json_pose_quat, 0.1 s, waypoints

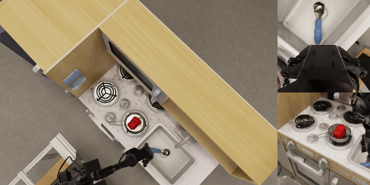R 290 -148 118, 10 -14 -99, -77 -64 1, 37. Camera 308 -80 1285, 13 13 -98, 70 -72 0
{"arm": {"position": [0.290, -0.148, 0.118], "rotation": [0.041, 0.901, -0.425, 0.076], "gripper": 0.037}}

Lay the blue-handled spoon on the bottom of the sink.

{"arm": {"position": [0.278, -0.143, 0.136], "rotation": [0.034, 0.902, -0.424, 0.068], "gripper": 0.038}}
